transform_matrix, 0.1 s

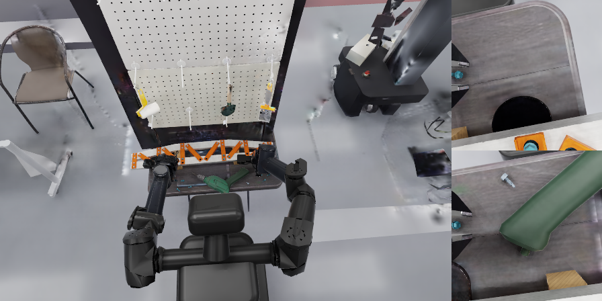R 514 -231 29, 0 4 -100, 99 -12 0, 19. L 506 247 36, 1 4 -100, 98 -18 0, 19. Camera -129 -26 1452, 49 -2 -87, -5 -100 -1
right matrix: 0.116 0.993 0.002 0.514 0.992 -0.116 0.045 -0.231 0.045 -0.003 -0.999 0.029; gripper: 0.019
left matrix: 0.183 0.983 0.007 0.506 0.982 -0.183 0.041 0.247 0.042 -0.001 -0.999 0.036; gripper: 0.019

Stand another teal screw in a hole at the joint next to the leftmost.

right matrix: 0.110 0.994 0.000 0.513 0.993 -0.110 0.043 -0.232 0.043 -0.004 -0.999 0.022; gripper: 0.020
left matrix: 0.183 0.983 0.006 0.506 0.982 -0.183 0.042 0.246 0.043 -0.002 -0.999 0.036; gripper: 0.020
